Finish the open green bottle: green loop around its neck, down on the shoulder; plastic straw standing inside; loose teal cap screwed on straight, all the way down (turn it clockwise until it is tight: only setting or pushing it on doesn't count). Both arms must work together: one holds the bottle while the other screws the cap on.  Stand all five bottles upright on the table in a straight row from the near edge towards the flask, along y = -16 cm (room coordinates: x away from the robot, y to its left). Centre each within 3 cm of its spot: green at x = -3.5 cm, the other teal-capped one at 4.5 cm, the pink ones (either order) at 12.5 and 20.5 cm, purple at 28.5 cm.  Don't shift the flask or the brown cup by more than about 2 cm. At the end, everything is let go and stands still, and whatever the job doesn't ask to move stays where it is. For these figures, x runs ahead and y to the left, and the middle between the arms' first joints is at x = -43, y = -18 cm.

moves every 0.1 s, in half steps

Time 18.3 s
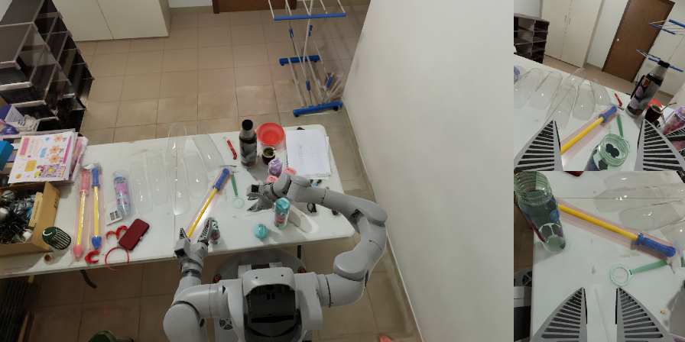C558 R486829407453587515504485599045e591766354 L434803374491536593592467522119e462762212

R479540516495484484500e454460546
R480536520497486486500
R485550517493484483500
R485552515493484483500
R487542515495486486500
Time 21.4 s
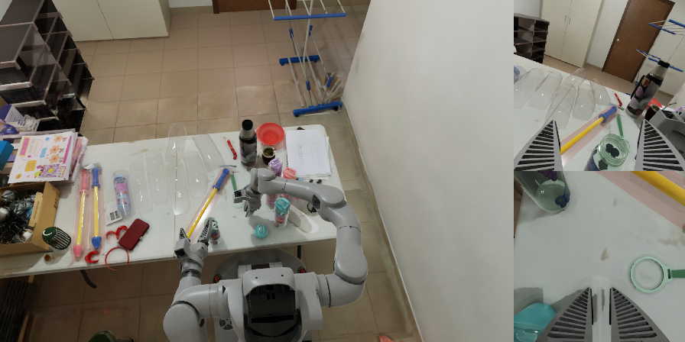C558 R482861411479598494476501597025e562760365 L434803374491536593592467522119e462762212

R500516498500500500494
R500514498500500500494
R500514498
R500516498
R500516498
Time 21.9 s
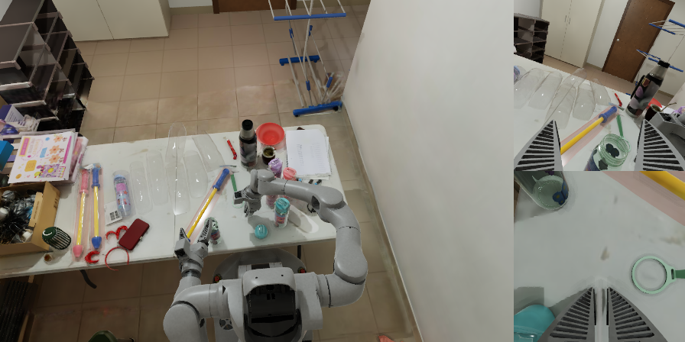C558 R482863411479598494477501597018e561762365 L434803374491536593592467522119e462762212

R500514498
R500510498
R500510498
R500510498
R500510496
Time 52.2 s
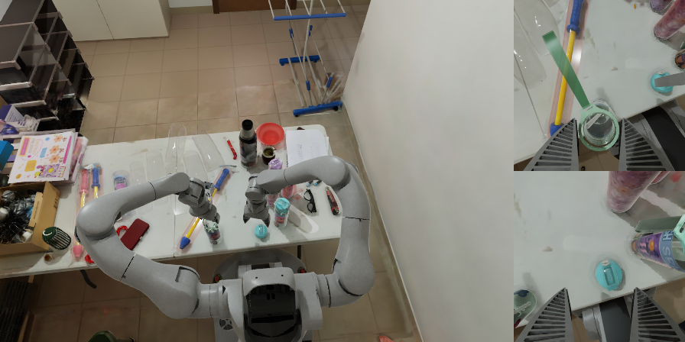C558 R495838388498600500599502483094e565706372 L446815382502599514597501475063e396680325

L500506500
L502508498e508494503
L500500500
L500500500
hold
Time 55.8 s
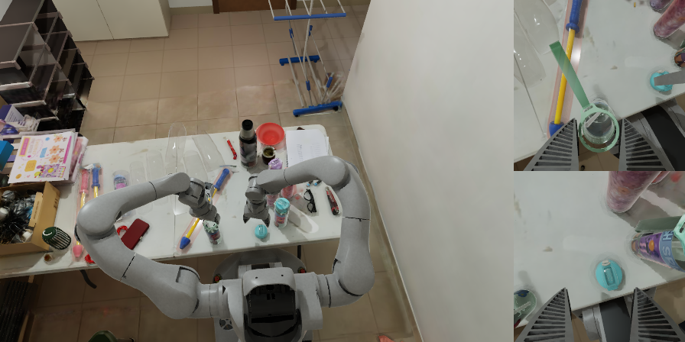C558 R495838388498600500599502483094e565706372 L446815381502599513597501475063e397679325

L500506504
L502506502
L502508502
L500510502
L500512502
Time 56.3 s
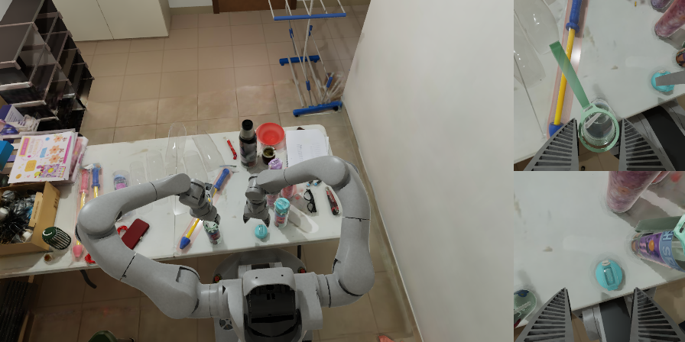C558 R495838388498600500599502483094e565706372 L446816381502599514597501475063e397680326

L502514502
L502514502
L502514502
L502514502
L502510502
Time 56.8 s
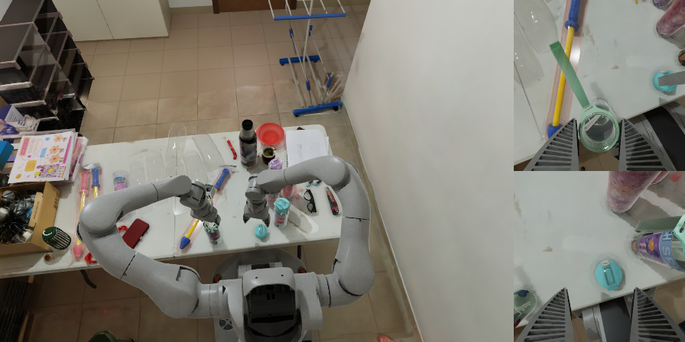C558 R495838388498600500599502483094e565706372 L446819382502599514597501475063e397681327

L502504500
hold
hold
hold
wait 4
L500500502500500500516
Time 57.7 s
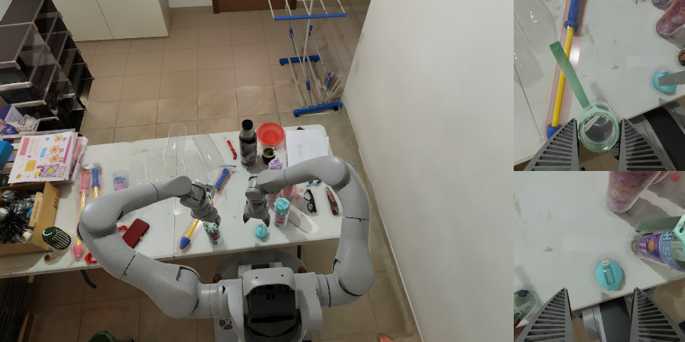C558 R495838388498600500599502483094e565706372 L446819382502599514597501475066e397681327

L500500502500500500516
L498500500500500500509
L498500500
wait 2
L500496500
L500492500
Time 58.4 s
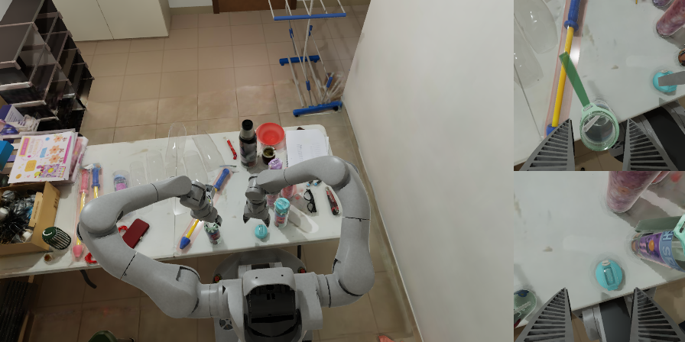C558 R495838388498600500599502483094e565706372 L446819382502599514597501475077e396681327

L500472500
L500456500
L482450523501506492500
L467450539503512486500
L454466546503518482509
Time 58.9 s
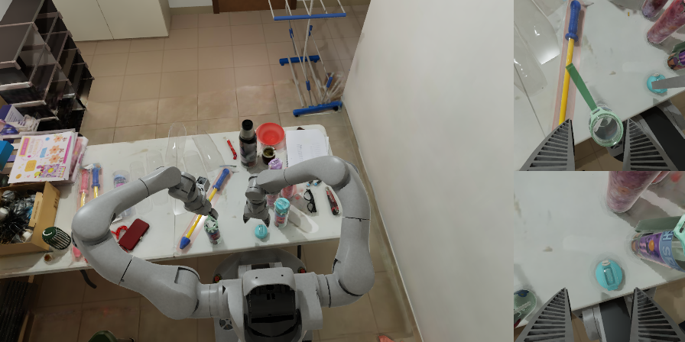C558 R495838388498600500599502483094e565706372 L442809387510598515594495467079e393681321

L450484548504522478509
L460500525499514482505
L461512515499514482506
L454514528504522476505
L448524522504526472507
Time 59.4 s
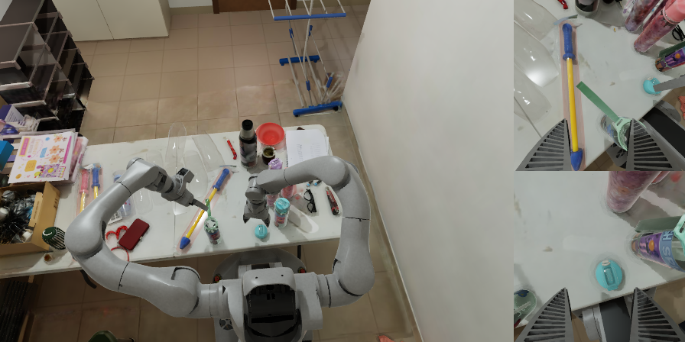C558 R495838388498600500599502483094e565706372 L431808397529594516585482450090e385692317

L448528524506528470506
L448532520508532471508
L449538512510532471506
L459542505514526471508
L466544501514524473506
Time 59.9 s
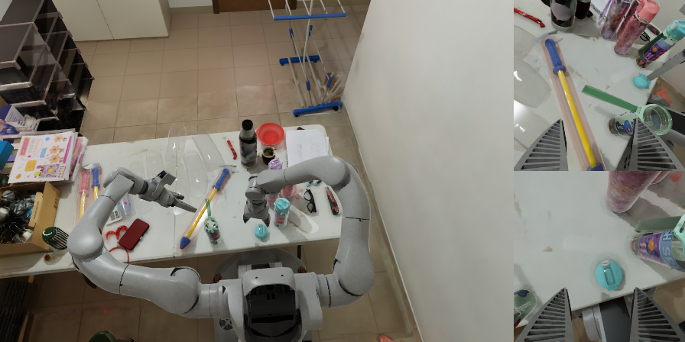C558 R495838388498600500599502483094e565706372 L420816401555582514563470428102e382703318

L473548492516522473508e505550537
L475554486518520473506
L488548479520516474508
L495554465520514474506
L506552454522508474505
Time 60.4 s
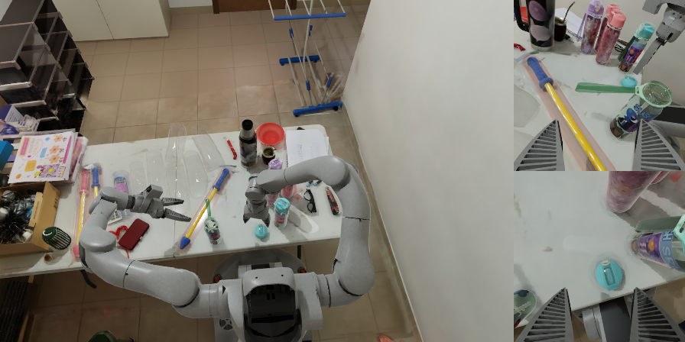C558 R495838388498600500599502483094e565706372 L416826396576563518543472414113e382720324

L512554447524504474500
L525540442528500476500
L531540434528496478500
L537522443528490478500
L537518445523490484500
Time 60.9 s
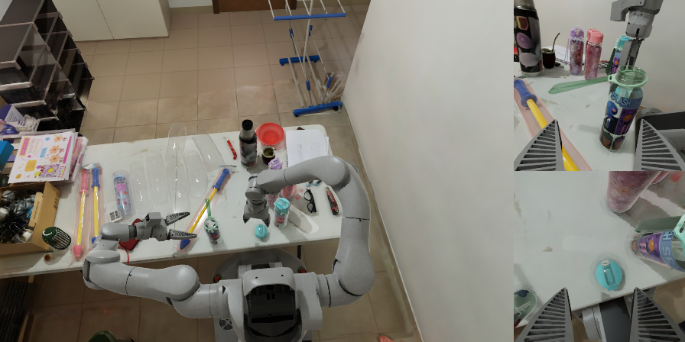C558 R495838388498600500599502483094e565706372 L424834383586540532540487409114e380736319

L527508462517490487500
L522504472515490491500
L520504478513492493500
L518502477510494495500e502518496
L515502485508492495500
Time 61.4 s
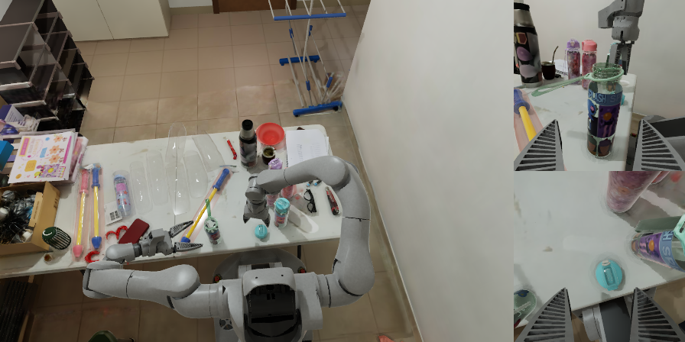C558 R495838388498600500599502483094e565706372 L430836375586531542545494411114e380742314

L514490501508494495500
L510494499506496497500
L506498497506496498500
L508500495504496498500
L509500493504496496500
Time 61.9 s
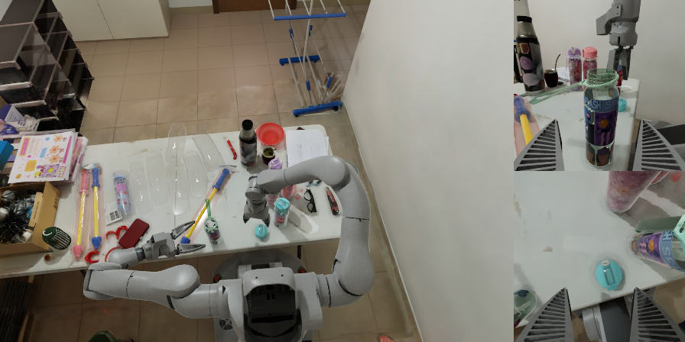C558 R495838388498600500599502483094e565706372 L433834374585526546548498412114e380744313

L506500495504496496500
L504502498
L502500502
L502498504
hold
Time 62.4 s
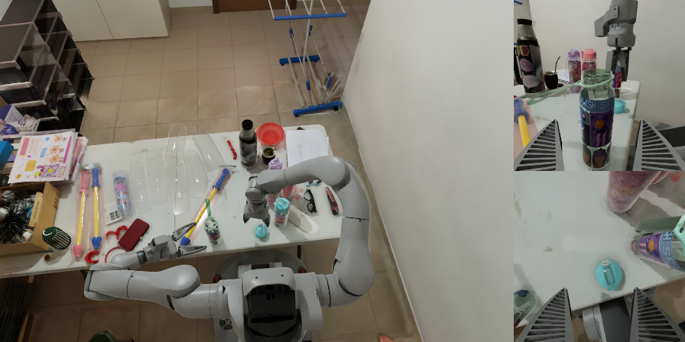C558 R495838388498600500599502483094e565706372 L434835373585524547549498413114e380746313

hold
L498498504
L498498504
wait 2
R502504500 L502500504
R504508498 L506502504
R508524499e480486498 L517508511502500500500
R514542497e476490498 L529510516
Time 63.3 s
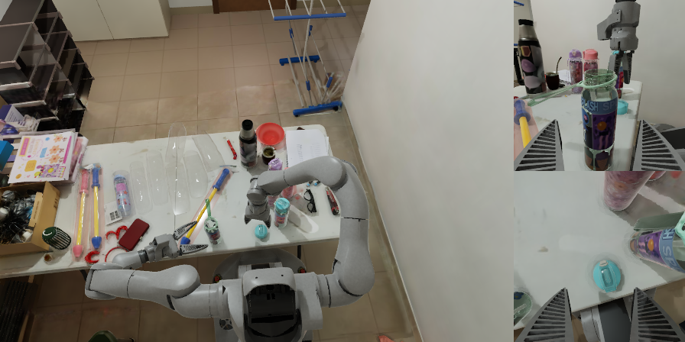C558 R496842388498600500598502483094e563706372 L435835375584524548550499413114e381746314

R514548499 L539516519
R516556497 L544518524
R512540495 L531510515
R506538497e484510503 L527512510e502508502
R506542500e478512502 L529514516e504508502
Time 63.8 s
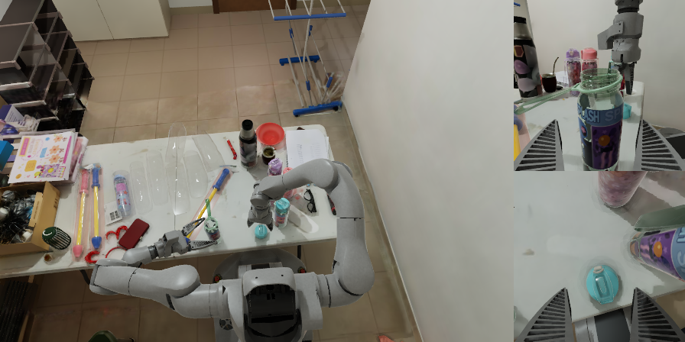C558 R499852388498600501599502483094e561709372 L444838380585523548549500413114e382748318

R504538494 L523520508
R503534492 L524516506
R502530494 L521510510
R502526496e482508501 L519508508
R502522500e480502500 L515508507
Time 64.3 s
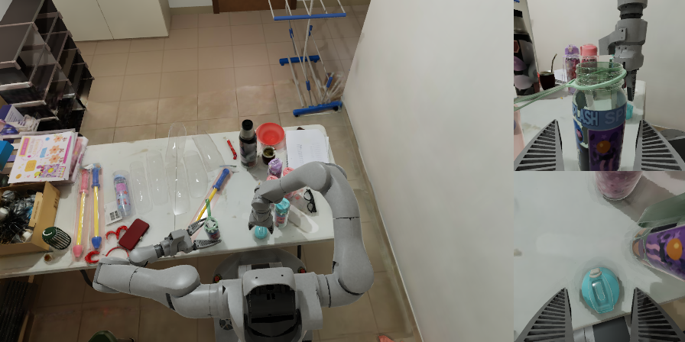C558 R500859388498600501599502483094e558712373 L448840382585524548549500413114e384749319

R498514498 L512506505
R498512498500500500496 L512506505500500500496
R500516494 L512508505
R502518496 L512508505e498506494
R502514500 L508506503e497504492
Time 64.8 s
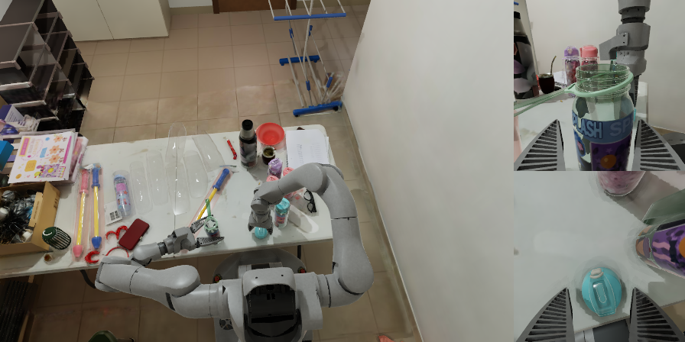C558 R499862387498600500599502483091e556713373 L451841385585523548549501413110e384750320

R502510500e486498499 L501514492
R502510500e484494499 L502508494
R500502500500500500460 L502506498498500500460
R500500500500500500460 L502504500498500500460
R500500500500500500460 L502504500500500500460
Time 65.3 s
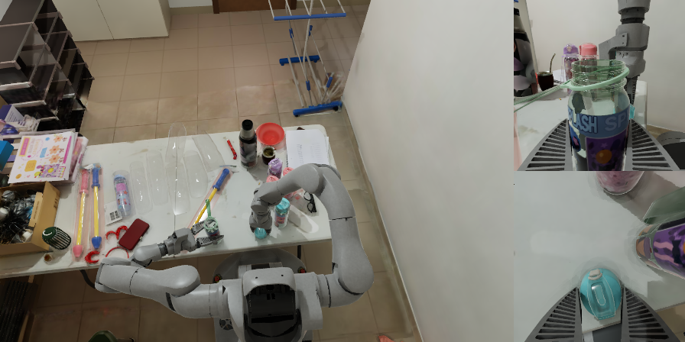C558 R499863387499600501599501483062e554713372 L452841384585523548549500413084e384751319

R500500500500500500460 L500504500500500500460
R500500500500500500460 L500504498498500500460
R500500500500500500460 L500504500498498500460
hold
L498504500
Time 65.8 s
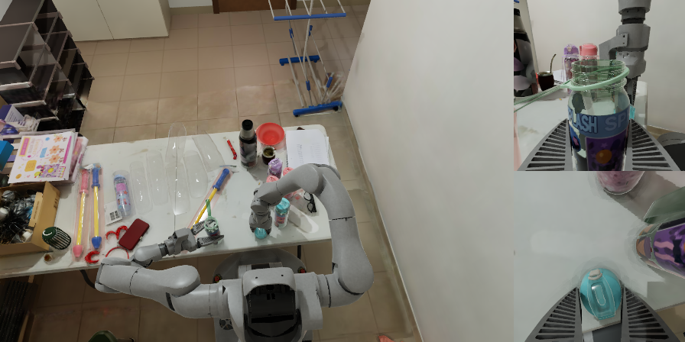C558 R499863387499600501599501483062e553713372 L452841384585523548550500413084e384751319

L498504498
L498504498
L500504498
L500504500
L500504500
L500504498
L498504498
L500504498
L500504500
L500504500
L500504498
L498504498
L500504498
L500504500
L500504500
L500504498
L498504498
L498504500
L500504500
L500504498
L498504498
L500504500
L500504500
L500504498
L498504498
L500504500
L500504500
L500504498
L498504498
L498504500
L500504500
L500504498
L498504498
L500504500
L500504500
R500494500
R500486500 L498502498
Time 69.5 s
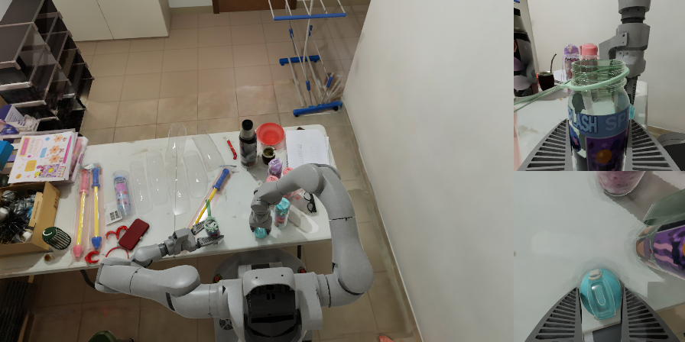C558 R499862388499600501599502483062e554711372 L452841384584523548550500413084e384751319

R500460498 L500500498
R498436494 L500498500
R496442498
R496440500 L500496502
R496432496 L500494500
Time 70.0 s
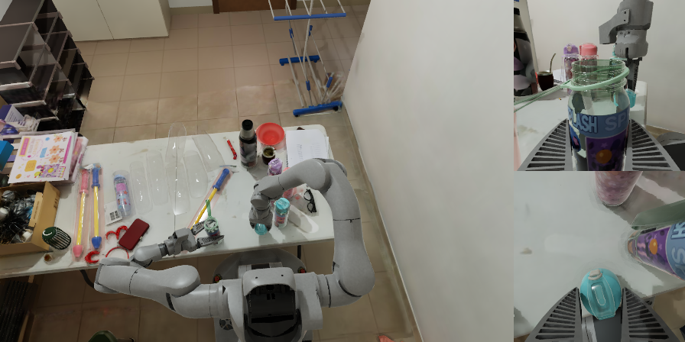C558 R499849387499600501598501483062e556702370 L452841384584524548550499413084e383750319

R496424496 L500494500
R498446498 L500496502
R498444500 L500494502
R496432496 L502494502
R494424496 L502494504
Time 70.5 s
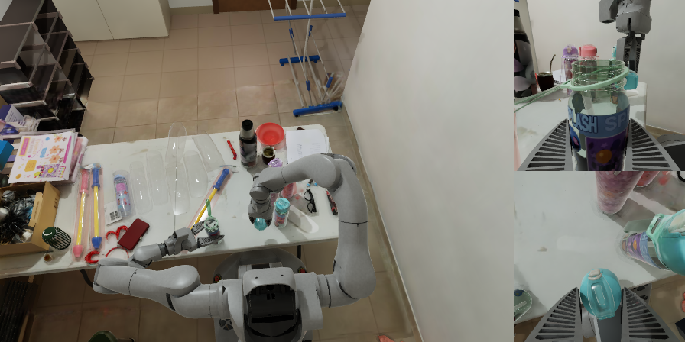C558 R499833387499600501598501483062e559691366 L452840384584524548550499413084e383748318

R498446498 L502496502
R498446498 L508496503500496500490
R497434494 L516496503500494500490
R496424496 L518494505500492500490
R498444498 L512494505
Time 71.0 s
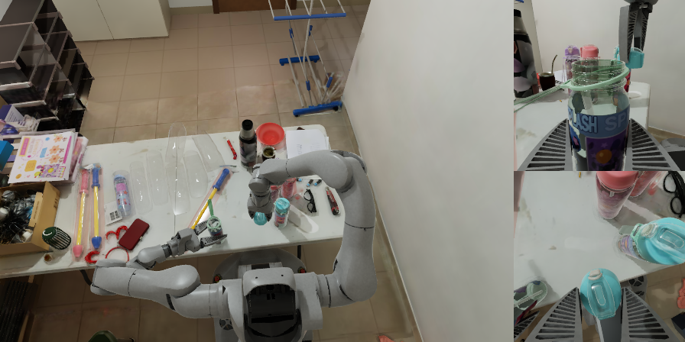C558 R499818387499600501598502483062e563682362 L455839384583524551553499415084e382747317

R498444498 L520496506500492500490
R498434494 L531496509502488500490
R496424496 L538496507500486500490
R496446498e496462472 L526496506500490500490
R485454483e483458468 L540496507500486500490
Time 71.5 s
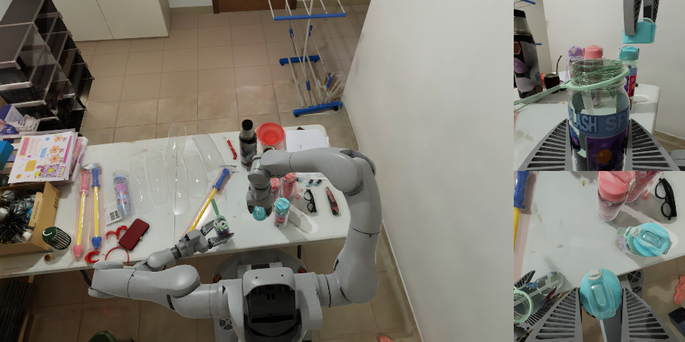C558 R498804385498600500598502482062e564674356 L463839385577524559561500421084e381746315

R476450470 L559498511500480500490
R480462472 L548498504498484498490
R479494466 L550502502498484498490
R468514449e457480480 L564502505500480500490
R475514462e459480481 L556500499498486498490
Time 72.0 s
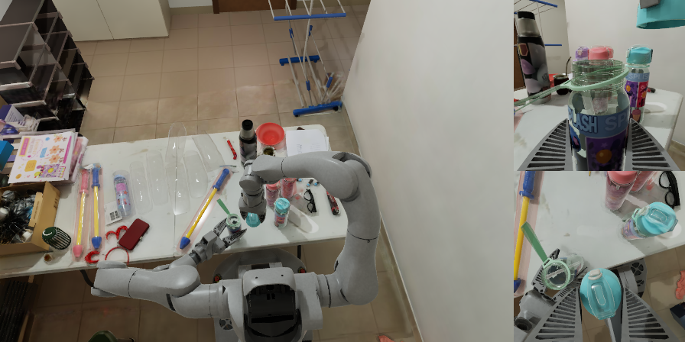C558 R491800376498600500598502482062e559668351 L475838388566524571573501432084e382748316

R488512481 L554502498498486498490
R489512485 L556502505500482500490
R489512483 L558502497498486498490
R493508489 L548502496498490498490
R496504496 L538502497498492500490
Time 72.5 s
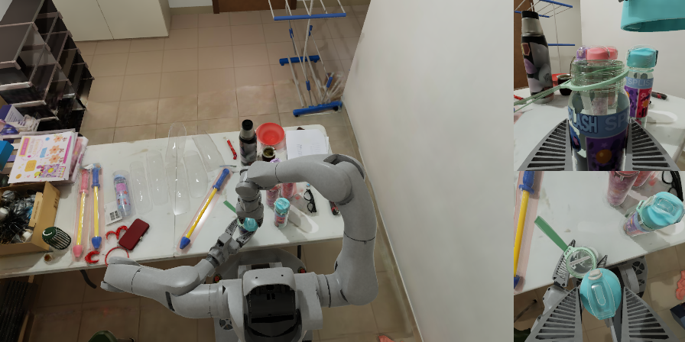C558 R489802373499600501599501483062e554667350 L487838390556524580582500443084e386755321

R496502496e489492491 L532502497500492500490
R496502496e489492489 L528500498500494500490
L524502496498496498490
L516500499
L514502499500496500490
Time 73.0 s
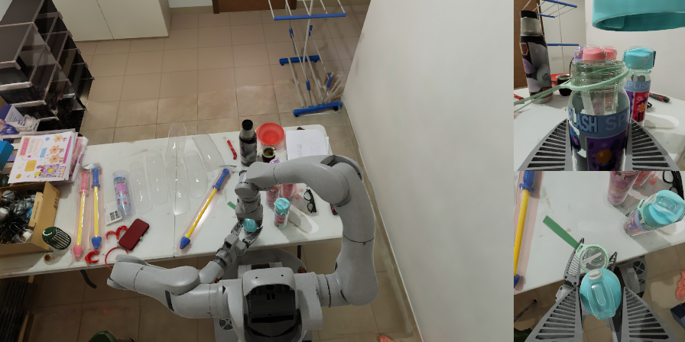C558 R488803372499600501599501483062e553666349 L492838390552524582585500447084e390759324

L512504501
L516504497498496500490e503518488
L514502499e499520482
L505512488
Re493492491 L503512490
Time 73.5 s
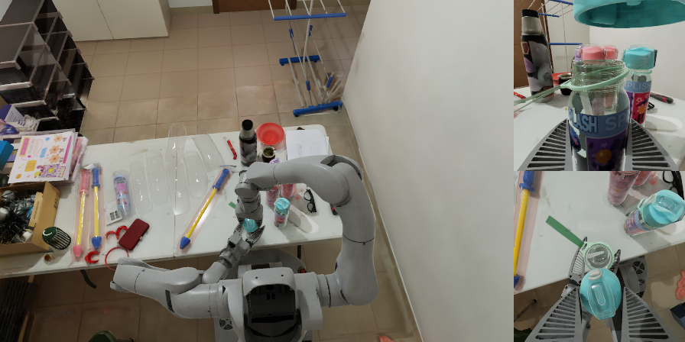C558 R489803372499600501599501483062e553666349 L495839390549524584586500449084e390762322

Re493492491 L502504496
hold
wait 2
R500502502
R500502506
R502506522
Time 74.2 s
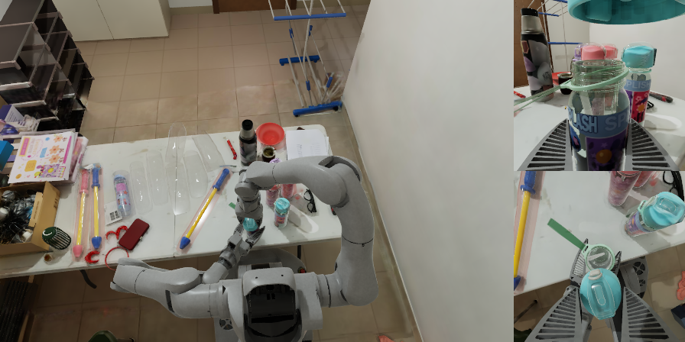C558 R488802374498600501599502483062e552666348 L495839390549525583586499449084e390762322

R505514535
R509518537
R510518531
R506516521
R505516512
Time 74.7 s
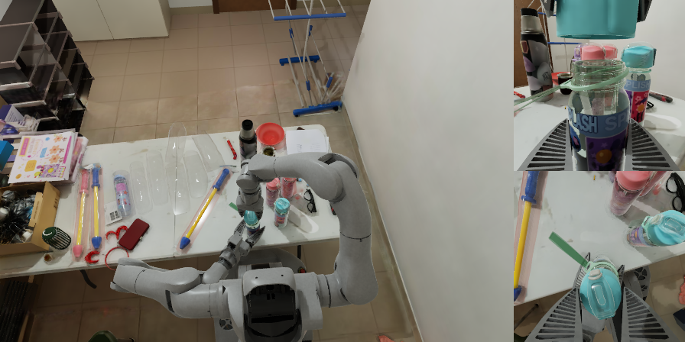C558 R489805382498600501598502483062e552670352 L495839390549524583586499449084e390762322

R507518511
R508520505
R504520498
R502518498
R504518500
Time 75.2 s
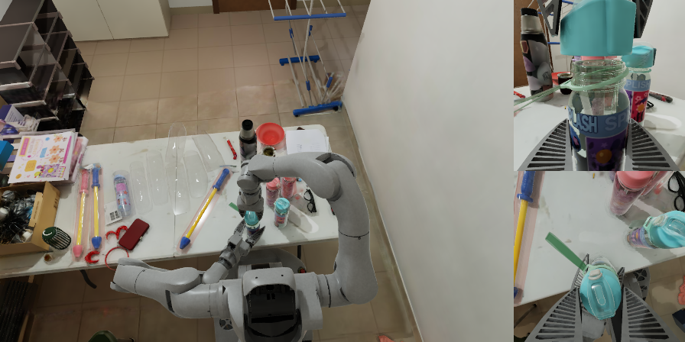C558 R489809383498600501599502483062e551672354 L495839390549525583586500449084e390762322

R502516500
R500516500
R500516500
R498514500
R498508500
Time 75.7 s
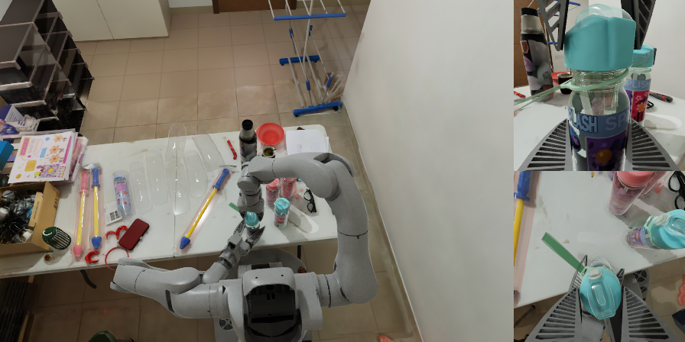C558 R490811383499600501599501483062e551673355 L495840390549525583586500449084e390762322

R498506500
R498504500
R498504500
R498504500
R498504500
R498504500
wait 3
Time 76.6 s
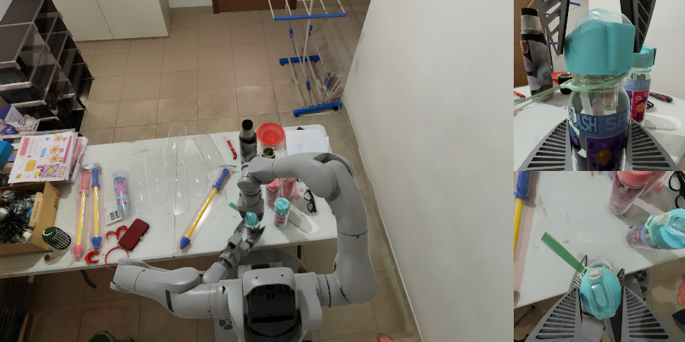C558 R490812383499600501599501483062e551674355 L495839390549525583586499449084e390762322

hold
hold
hold
hold
hold
R500502500
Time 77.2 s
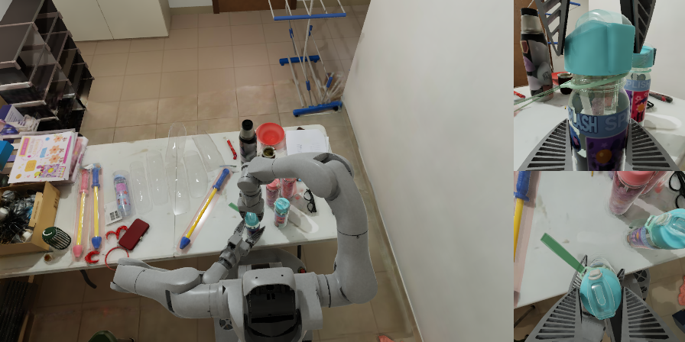C558 R490812383499600501599501483062e551674355 L495839390549525583586499449084e390762322

R502510500
R502514502
R502514502
R504512502 L502496502
R504508502 L502492502
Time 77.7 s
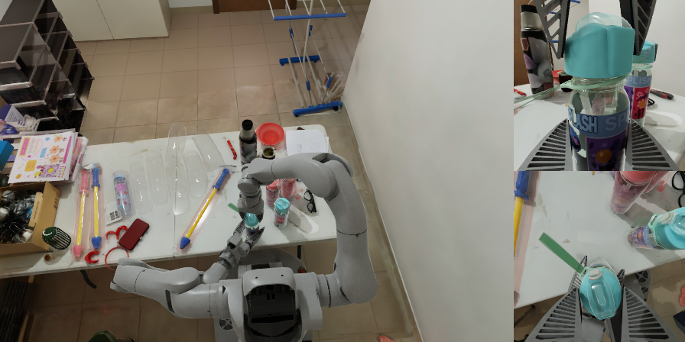C558 R489814383498600501599502484061e550675356 L494841390549526583586500449084e390762322

R504502500500506500490 L504490502
R504498500500510500490 L506488502
R504494502500516500490e510500501 L506488502
R504492502500522500490e508498501 L506488502
R504494502500532498490 L504490500
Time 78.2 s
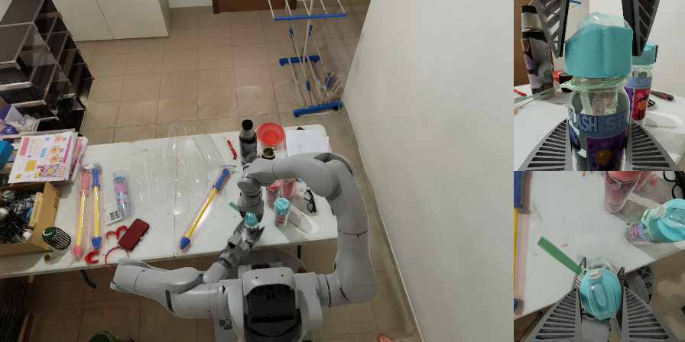C558 R489813383498600501595502470061e551675356 L494840390549525583586500449084e390762322

R504496500500536498490 L504492500
R504496502500536498490 L504494500
R502496502500538498490 L502494500
R502496502500538498490 L502494500
R502496502500538498490 L502494500
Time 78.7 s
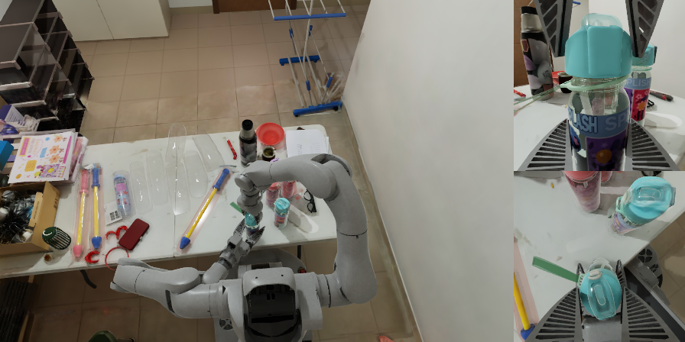C558 R489813383499600501579501439061e549674355 L495840390549525583586500449084e390762322

R502496502502538500490 L502496500
R502496502502536500490e504506504 L502496502
R502496504500536500490e503510508
R502500502498540500490
R502502502500538498490
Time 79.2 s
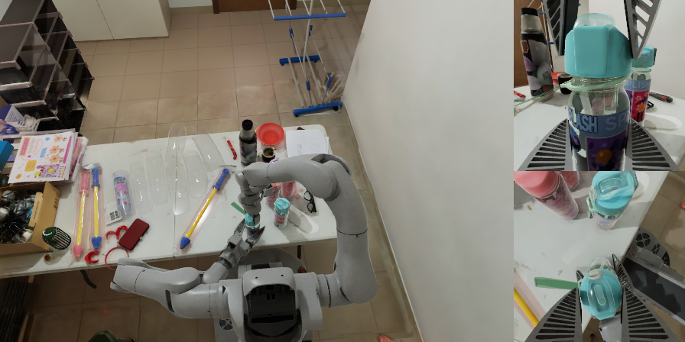C558 R489813384499600501554501416061e549675356 L495839390549525583586499449084e390762322

R502502502500538498490
R500500502500538500490
R500500502500538500490e503516512
R500500502500538500490e503518514
R500502502498538500490
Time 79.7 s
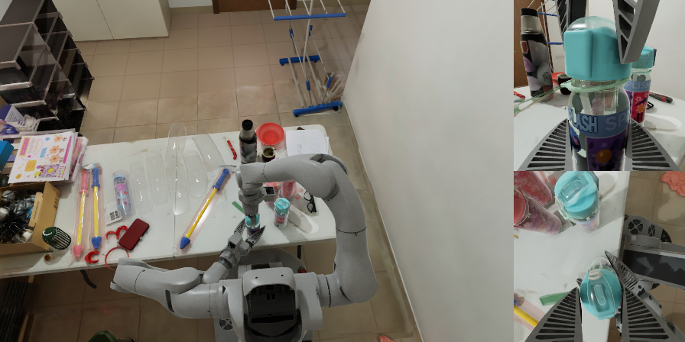C558 R489813384500600502522501402061e547678358 L495839390549524583586499449084e391762322

R500504502500538500490
R500506502500538500490
R500508502500536500490
R500508502500536500490e501520514
R500506502500538500490e505520514
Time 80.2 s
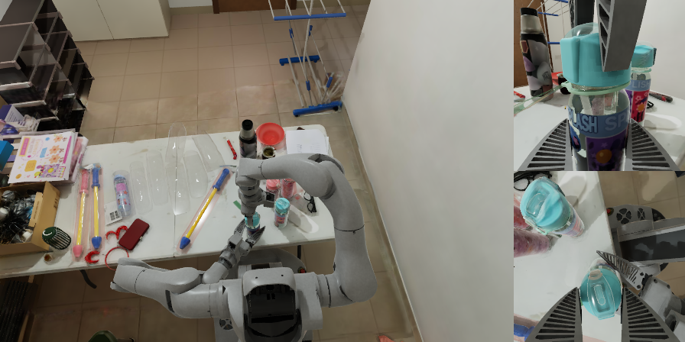C558 R489814384501600502488502401061e546680359 L495840390549525583586500449084e391762322

R500502502498538500490
R500500504498538500490
R500500504500538502490
R500500504500538502490
R498498504500538500490e504502502
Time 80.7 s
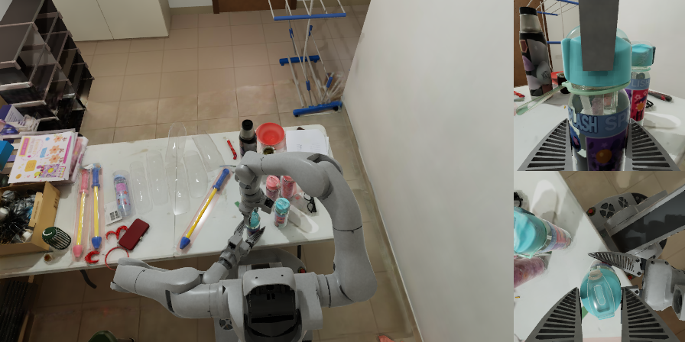C558 R489814385501600501454501411061e546681359 L495840390550525583586500449084e391762322

R498502504502538500490e506504504
R500502504500538502490
R500498504500538502490
R500502504500560504490
R498498506500552502490e510492499
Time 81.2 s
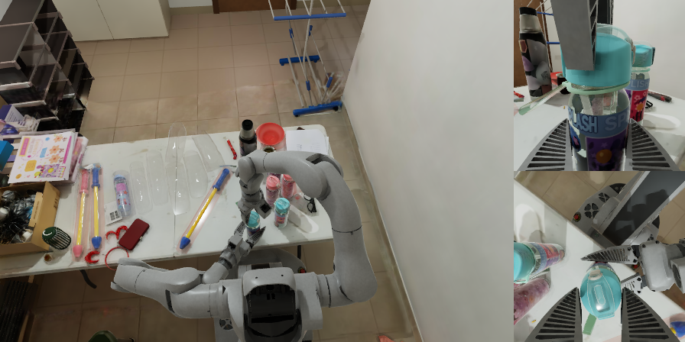C558 R489814385502600500427501432061e546680359 L495840390550524583586499449084e391762322

R498500506502540500490e514502505 L498496502
R498506506500538502490
R498506506500538502490 L496502500
R500500506502540502490
R499498508502540500490e516494499 L498496504
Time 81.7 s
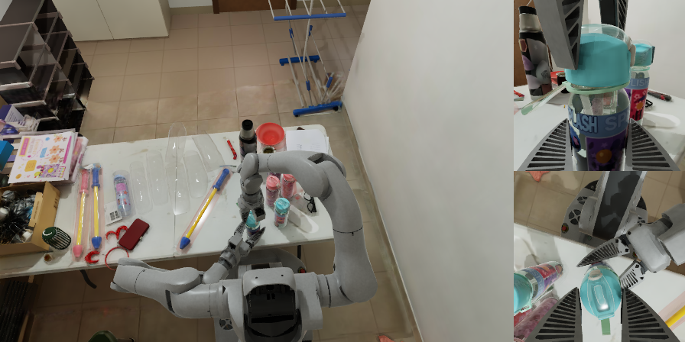C558 R489815385502600499408501461061e548679358 L495840389550525583586499449084e391762322

R499496508502540500490e520498504 L498496504
R499496508502538502490 L498498504
R500496506502538502490
R499494508502540502490
R500500500500500500490 L496500502
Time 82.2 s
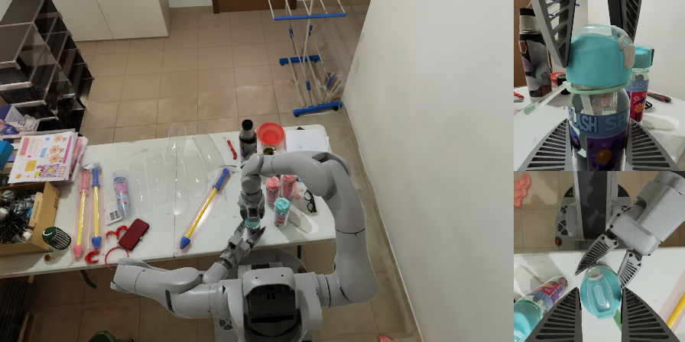C558 R490814385502600499401502489061e550677358 L495839390550524583586499449084e391762322

R500500500500500500490 L496502502
R498500498500508500490 L496502502
R500498500500506500490 L496504502
R500496502 L496502502
L496502502
